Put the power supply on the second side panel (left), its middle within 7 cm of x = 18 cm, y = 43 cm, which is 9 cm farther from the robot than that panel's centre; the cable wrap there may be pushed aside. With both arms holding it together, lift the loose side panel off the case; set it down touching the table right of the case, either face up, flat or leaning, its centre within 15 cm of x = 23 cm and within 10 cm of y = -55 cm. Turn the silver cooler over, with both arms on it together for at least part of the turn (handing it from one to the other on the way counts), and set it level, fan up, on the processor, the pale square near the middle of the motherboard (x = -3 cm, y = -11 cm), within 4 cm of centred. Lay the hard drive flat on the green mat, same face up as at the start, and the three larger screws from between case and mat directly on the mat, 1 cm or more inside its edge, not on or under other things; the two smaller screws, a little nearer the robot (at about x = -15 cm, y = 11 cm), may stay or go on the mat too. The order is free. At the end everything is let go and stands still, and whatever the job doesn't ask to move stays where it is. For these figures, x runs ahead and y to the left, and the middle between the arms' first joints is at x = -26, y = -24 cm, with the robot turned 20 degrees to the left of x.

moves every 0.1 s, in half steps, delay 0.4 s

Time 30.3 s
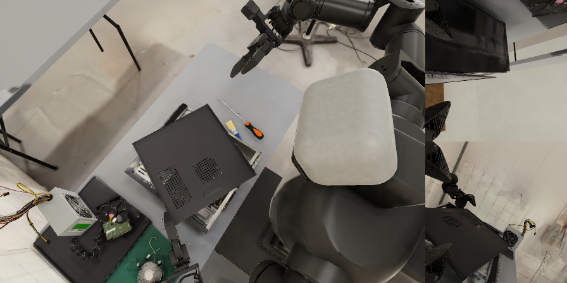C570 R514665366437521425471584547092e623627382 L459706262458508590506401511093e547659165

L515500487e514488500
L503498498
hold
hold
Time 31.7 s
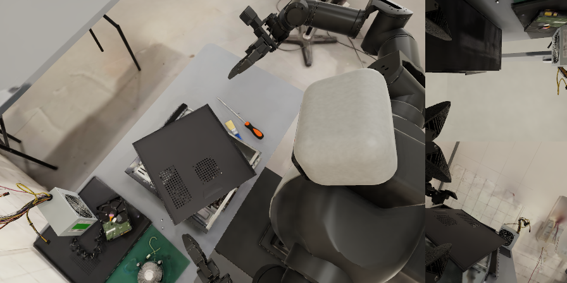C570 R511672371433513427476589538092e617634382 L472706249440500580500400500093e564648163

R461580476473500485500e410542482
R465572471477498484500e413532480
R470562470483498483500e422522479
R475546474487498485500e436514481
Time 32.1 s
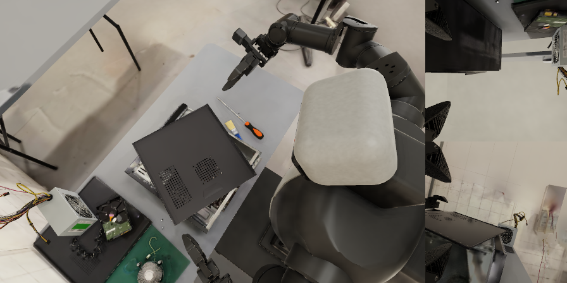C570 R505690372431503428485597519092e603645380 L472706249440500580500400500093e564648163

R482532481490498490500e451508485
R489520488495498493500e469504490
R495508496e491500497
hold
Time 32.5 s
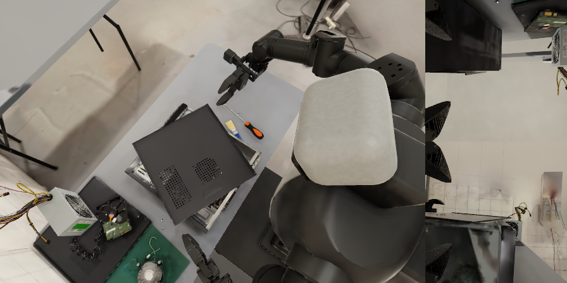C570 R499703366432500427496600503092e587652376 L472706249440500580500400500093e564648163

hold
hold
hold
R492500491500500500460 L494500512500500500460
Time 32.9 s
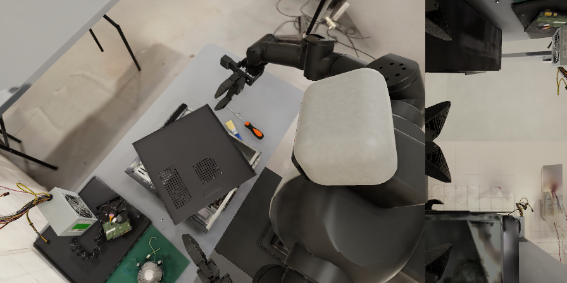C570 R497707364433500426500600500092e580653374 L472706249440500580500400500093e564648163

R485500481500500500460 L488500521500500500460
R481498476500500500460 L484498526503502501460
R481500476500500500460 L484498526503500501460e480514499
R482498481498500501475 L484502523500500500474
R484498480498500501485 L490502524500502500484
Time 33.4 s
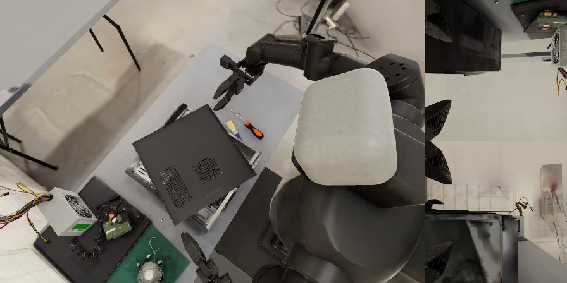C570 R495707363433501426500600500079e580653374 L471706250440501580500400501081e564649164

R488500486500500500495 L493498517502500499494
R495500493 L498500508502500499468
L501500502500500500469
L501500502500500500478
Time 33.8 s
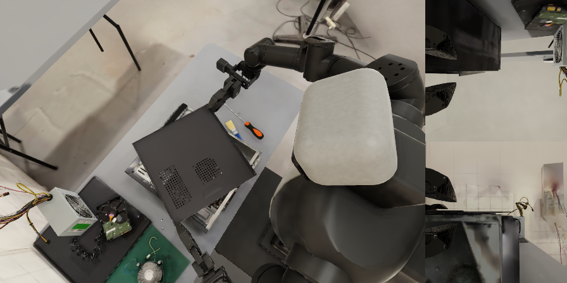C570 R492707359433500426500600500033e580654373 L468706254440500580500400500035e561651164

hold
hold
hold
hold
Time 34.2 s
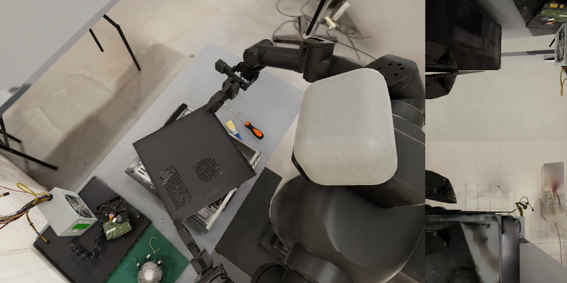C570 R491707357433500426500600500030e580654373 L467706256440500580500400500004e560652164

L505502507
L509502513
L513502515
L513502515
L510502510e493496493
R500500500500500500469 L506502505e490496492
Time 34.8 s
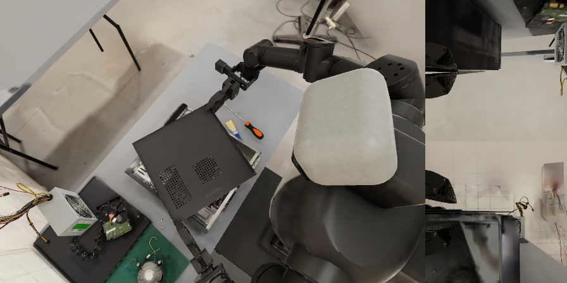C570 R491707357433500426500600500030e580654373 L467706256440500580500400500003e561653165

R500500500500500500469 L505502504
R500500500500500500479 L504502502
L503502501
L503502501
